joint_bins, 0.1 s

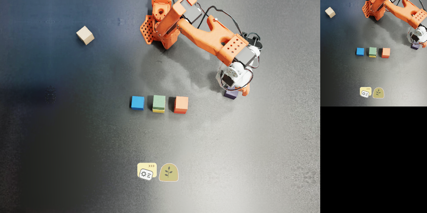R joints -50 17 -20 91 22, 150 180 64, 2 2 -100, -36 -93 -3, 47. Camera 353 28 705, -22 -2 -98, -8 100 0

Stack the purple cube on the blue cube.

125 129 127 128 128 105
